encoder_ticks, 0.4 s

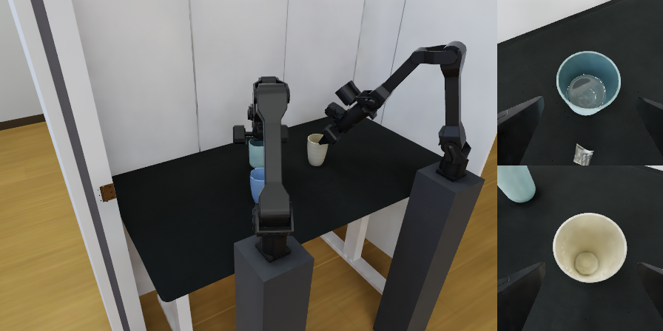R joints 25 105 47 7 0 1, 383 -154 122, 57 27 -78, 41 -91 -1, 85. L joints -28 125 78 -3 0 0, 474 81 125, 57 -29 -77, -46 -89 -1, 86. Camera -555 718 799, 73 -42 -54, -50 -87 0
2330,3246,2588,2127,2048,2056,85,1731,3472,2935,2013,2045,2047,86

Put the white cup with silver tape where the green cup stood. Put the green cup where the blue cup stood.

2331,3317,2619,2167,2046,2052,86,1731,3534,2981,2033,2047,2050,86
